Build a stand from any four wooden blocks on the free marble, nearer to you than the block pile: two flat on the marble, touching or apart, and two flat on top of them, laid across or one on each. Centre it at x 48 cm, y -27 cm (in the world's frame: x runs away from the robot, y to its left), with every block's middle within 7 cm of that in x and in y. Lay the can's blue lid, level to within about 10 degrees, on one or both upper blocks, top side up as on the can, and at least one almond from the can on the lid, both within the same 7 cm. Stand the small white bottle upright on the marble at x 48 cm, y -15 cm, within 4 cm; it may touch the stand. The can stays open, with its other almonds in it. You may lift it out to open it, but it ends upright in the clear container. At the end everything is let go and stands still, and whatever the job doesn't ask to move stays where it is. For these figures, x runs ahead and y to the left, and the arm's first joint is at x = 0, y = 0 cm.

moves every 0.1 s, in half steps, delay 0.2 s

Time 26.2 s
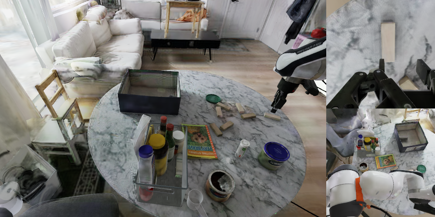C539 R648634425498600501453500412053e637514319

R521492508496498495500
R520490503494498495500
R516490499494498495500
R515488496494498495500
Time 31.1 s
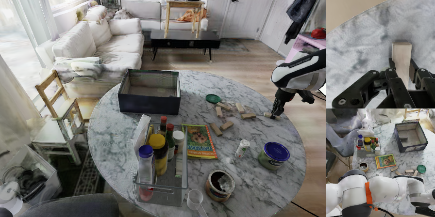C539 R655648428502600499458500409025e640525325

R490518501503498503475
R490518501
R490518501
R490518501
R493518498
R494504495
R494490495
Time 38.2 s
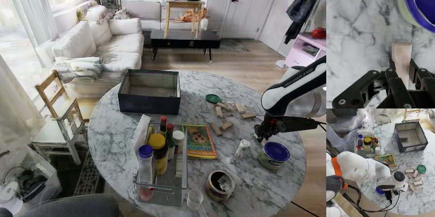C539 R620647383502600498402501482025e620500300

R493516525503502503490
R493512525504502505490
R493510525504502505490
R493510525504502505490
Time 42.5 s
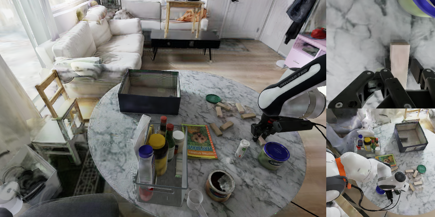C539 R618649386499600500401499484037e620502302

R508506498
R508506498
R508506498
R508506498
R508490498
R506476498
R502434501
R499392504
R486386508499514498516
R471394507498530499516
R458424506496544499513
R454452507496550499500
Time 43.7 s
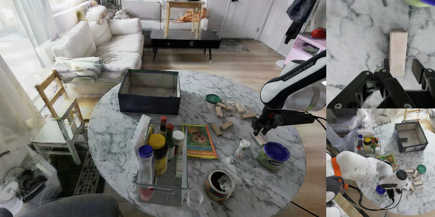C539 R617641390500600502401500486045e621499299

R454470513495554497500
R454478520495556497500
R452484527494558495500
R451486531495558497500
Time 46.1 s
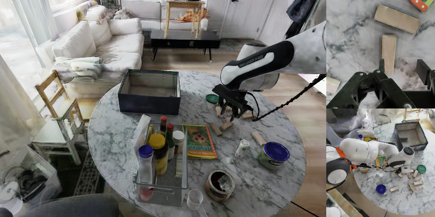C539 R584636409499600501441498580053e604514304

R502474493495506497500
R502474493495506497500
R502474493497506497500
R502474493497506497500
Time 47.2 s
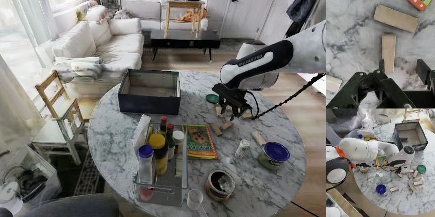C539 R584635409500600501442499582053e603514303

R502492493
R502492493
R502492493
R502492493
R500492494
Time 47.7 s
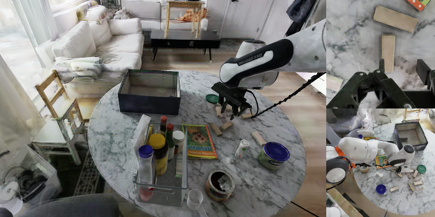C539 R583634409500600501443500582053e602514303

R500494494
R500496494
R501498496
R503498495
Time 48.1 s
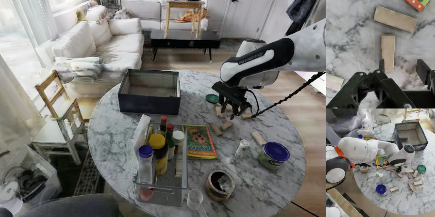C539 R583633408500600500443500582053e603514303

R503498495
R503498495
R503500495
R503500495
R503500495
R503500495
R503500495
R507510490
R511520486
R513540486500498500500
R511556488
R503562497
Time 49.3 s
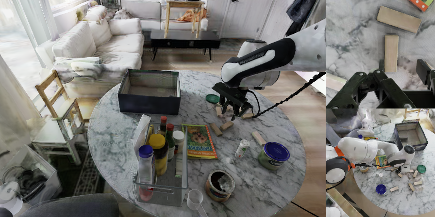C539 R584634407500600499444501583053e603513302

R498566509505494503500
R496562516505494503500
R496556522505494503500
R497548524505496503500
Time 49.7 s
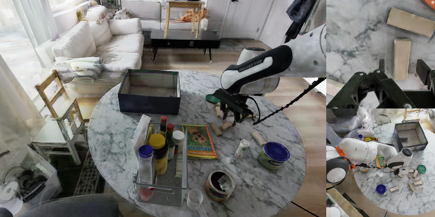C539 R586640403501600497444503583053e602515303

R495542526507496502500
R491538528507496502500
R491534528507496504500
R491532528506496505500
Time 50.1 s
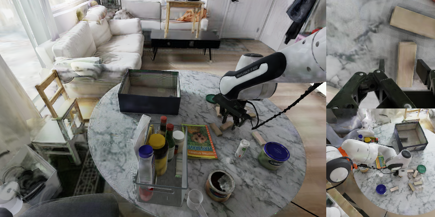C539 R587645403502600497444503583053e601517304

R492528529506496505500
R494524529505494503500
R492522529505494503500
R490520530505494503460
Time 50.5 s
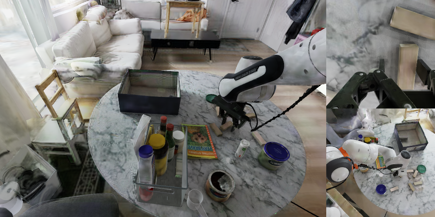C539 R586647403502600497444503583053e601518305

R492520529505496503460
R491520528505496503460
R493520527505496503461
R493520527505496503472
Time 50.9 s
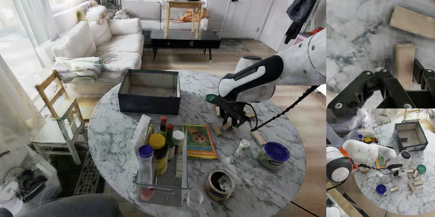C539 R586647403502600497444503583034e601518305

R493520527505496503475
R493520527505496503475
R493520527505496503475
R493520525505496503490
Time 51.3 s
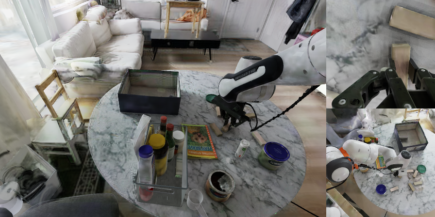C539 R586647403502600497444503583025e601518305

R495520518
R497520511
R496520509
R498506509
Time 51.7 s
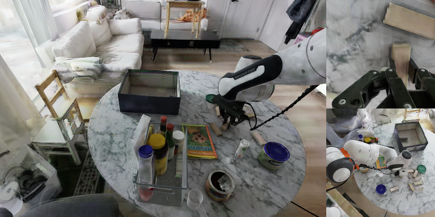C539 R586647405500600498443502582025e601519306

R498492509
R498458507
R499426504
R502416499
R505416490
R508438483
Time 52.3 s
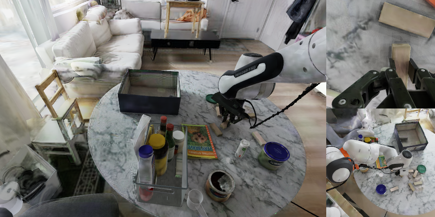C539 R585644407499600500443499582025e602518305

R510464478
R512482476496500495490
R514492475496500495490
R512492478496500495490
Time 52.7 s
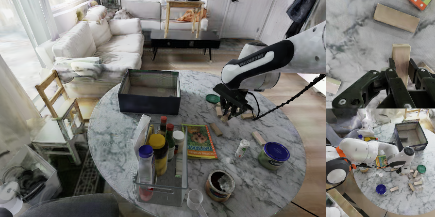C539 R584635409498600501442498582025e603514303

R513490480496500495490
R511488480
R511488480
R511488480
R513488482
R513488482
R510490483
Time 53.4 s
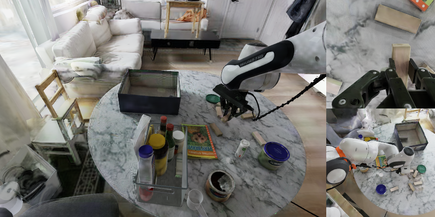C539 R584636408498600501442498581025e603514303

R508490483
R508490483
R508490483
R508490485
R508490485
R508488485
R508488485
R508490485
R506490486
R506490486
R515490481497496497490
R523490479497490497490
R543492471498476499490
R563492465499462498490
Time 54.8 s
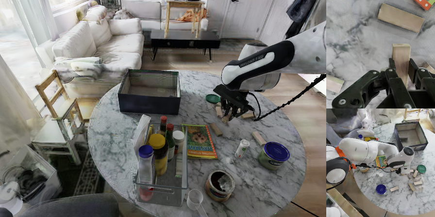C539 R585636407499600500441499581025e603514303

R578492460500452500490
R586490460500448500490
R588490458501444502490
R583490457502442501490
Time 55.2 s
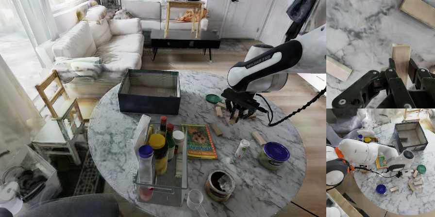C539 R592636405501600499430501572025e605511302

R579492456503442503490
R576492455503442503490
R574492455503440503490
R575490457503440503490
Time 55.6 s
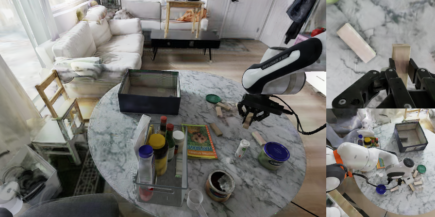C539 R607637400502600499412502547025e611506301

R575490457503440503490
R577490459503442503490
R572492460503442503490
R565494464503442503490
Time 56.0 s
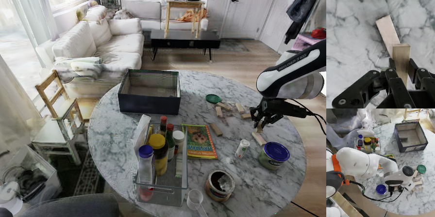C539 R619637395501600498402502520025e618501300

R550498471503448503490
R539502476505456503490
R530516483504472501490
R525526486504482501490
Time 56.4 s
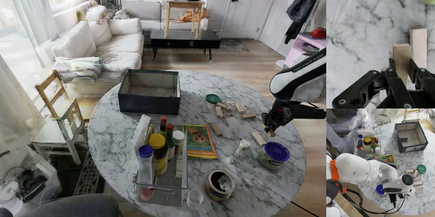C539 R628638390501600498400500496025e623498300

R516522491504490501490
R512526497504494501490
R507528502
R506528505
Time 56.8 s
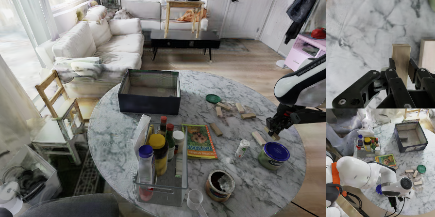C539 R632641387500600498401500485025e625498300

R504528505
R504528507
R502524508
R503522510
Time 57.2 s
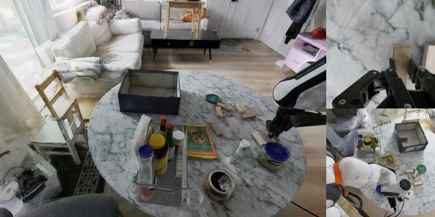C539 R633644387500600498401500484025e625499302

R503522510
R503520512
R503520512
R503516512
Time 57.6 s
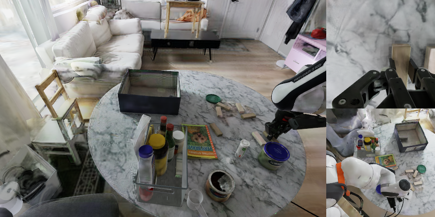C539 R633646386500600498401500484025e625500303

R503512512
R503512512
R503512512
R505512509
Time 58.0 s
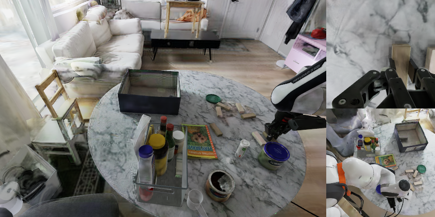C539 R633647386500600498401500484025e625501303

R504512507
R504512505
R503512503
R503512503
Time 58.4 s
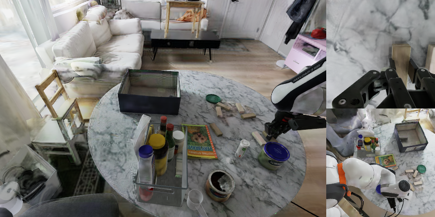C539 R633647387499600499401499484025e625501303

R503512503
R503512503
R502512501
R502512501
R502512501
R502512501
R502512501499500498514
R502512501499500498513
R502512501499500498513
R502508501499500498505
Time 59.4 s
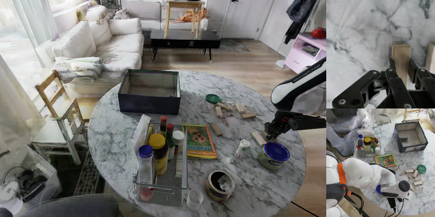C539 R633647388499600500401499483028e625501304

R499498504
R499498504
R499498504
R499498504
R499498504
R499498504
hold
R501486502
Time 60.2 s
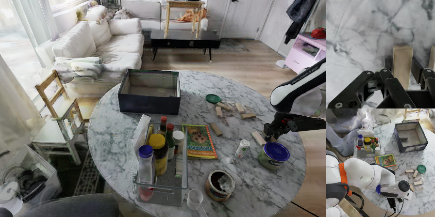C539 R633649387500600500401500483038e625502304

R500472500
R498434499
R496398495
R475394507498506501515
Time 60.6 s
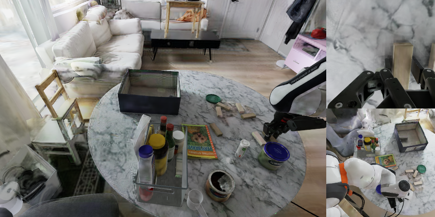C539 R633648389500600500401500483038e625502304

R452400520497510503515
R443422525497512503512
R437450535496512501500
R439472541495514497500
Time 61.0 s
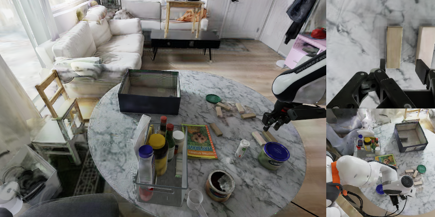C539 R630638393500600502401500484051e625498300

R439484547495514497500
R437494556494514495500
R434498561494514495500
R431498564495516497500
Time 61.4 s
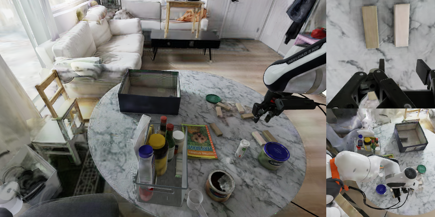C539 R619632400498600502401499490053e622500301

R429498564495516497500
R429496564495516497500
R428494567496516499500
R426494567498516499500
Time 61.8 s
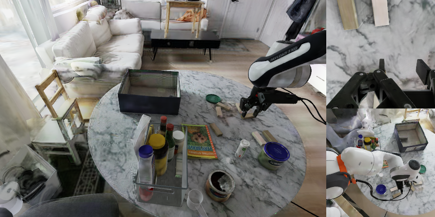C539 R608633410500600502400500496053e617507306

R426494567498516499500
R427494565496516499500
R448494549496512499500
R453494545496512501500
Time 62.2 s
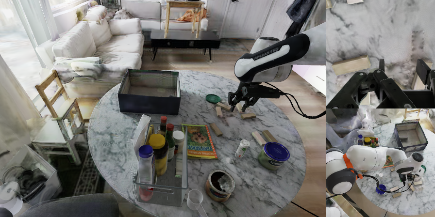C539 R598633419500600503400500502053e613515310

R460492541496512501500
R463490538496512501500
R466488535496510501500
R471488529496510501500
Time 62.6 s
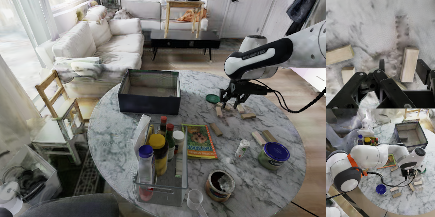C539 R590634426500600503400500506053e610522314

R476488524496508501500
R484488515496508501500
R486486510496508501500
R486486510496508501500
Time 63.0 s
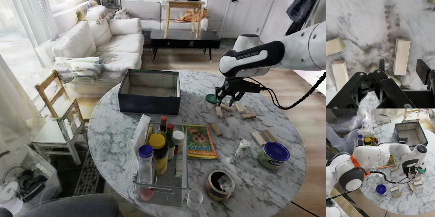C539 R586634430501600503400500508053e609528317

R484484511496508501500
R484484511496506501500
R486484508496506501500
R491486505496506501500
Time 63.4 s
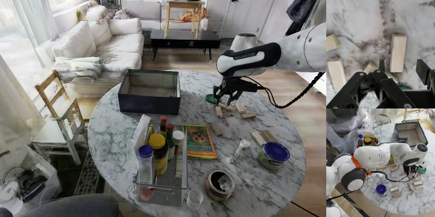C539 R584634432501600503400501509053e609531318

R494486502496506501500
R498484499494506502500
R499484496494506502500
R499482496496506501500
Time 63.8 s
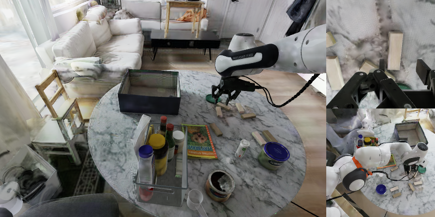C539 R583634433501600503400501510053e609533319

R499482496496504501500
R498484494496504501500
R498484494496504501500
R498484494496504501500
R498484494496504501500
R498484494496504501500
R499484496
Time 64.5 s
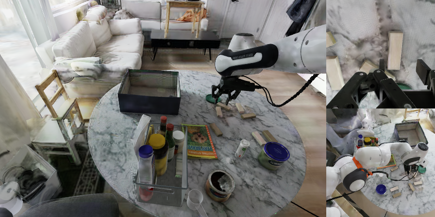C539 R583634434501600503401501510053e609533319

R499486496
R501490496
R501494496
R501496496
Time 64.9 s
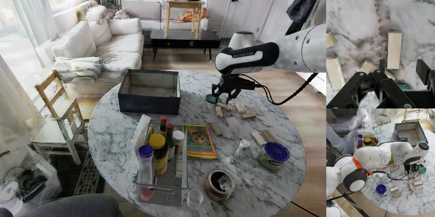C539 R583633434501600502401501511053e610533319

R501496496
R501496496
R501496496
R501496496
R499496496
R499494496
R499494496
R501496498
R501496498
R501508498500498500500
R504520499500494500500
R504540501500492500500
R507560502500490500500
R506568507502490499500
R504568513504492499500
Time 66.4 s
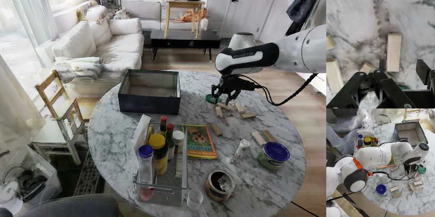C539 R583635432500600500401500511053e610534320

R499556519506492500500
R498546521506494500500
R496536522507494502500
R496530522507494502500
